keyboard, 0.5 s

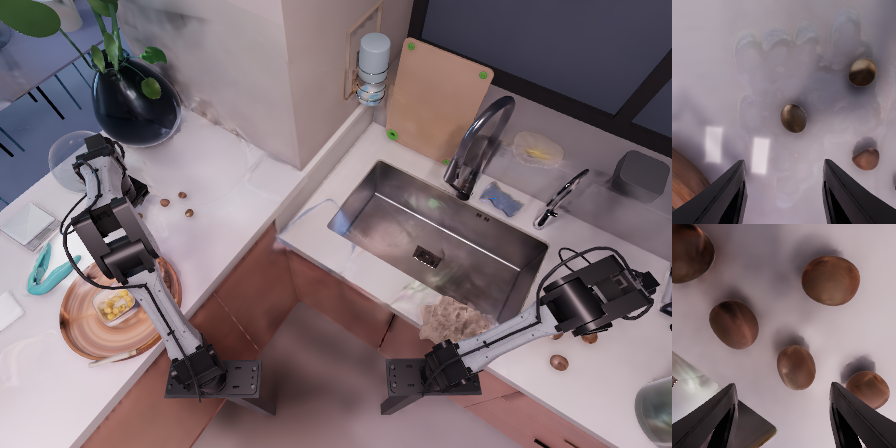R 632 1016 292, 10 99 4, 20 2 -98, 61. L -540 895 547, -22 97 9, 43 2 90, 49. Camera 968, 1 87 49, 100 -1 0

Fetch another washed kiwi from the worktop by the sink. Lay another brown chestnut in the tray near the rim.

R> d1 L> f1 x1
